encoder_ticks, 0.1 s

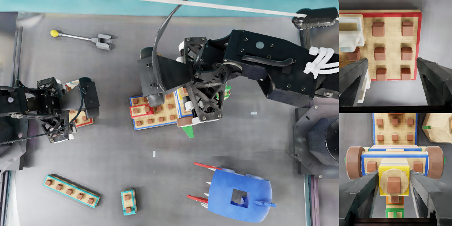R joints -17 4 4 8 69 -30, 97 -58 208, -4 25 -97, 98 19 0, 30. L joints 15 -14 54 1 36 -1, 61 253 53, 0 0 -100, -96 -28 0, 54. Camera -13 -23 721, 12 0 -99, 2 -100 0
1857,2092,2090,2134,2835,1712,30,2224,1886,2667,2058,2457,2033,54

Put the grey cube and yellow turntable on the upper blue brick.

1855,2092,2098,2137,2826,1707,0,2224,1886,2667,2058,2457,2033,54
